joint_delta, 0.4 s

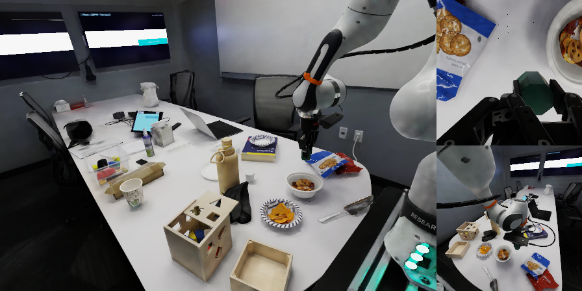R joints -48 23 13 -134 -12 154 -28, 421 -273 135, -3 3 -100, -4 100 3, 37. Camera 19 524 594, 72 -55 -42, -64 -76 -10

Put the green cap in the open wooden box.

R539375565300471595440463
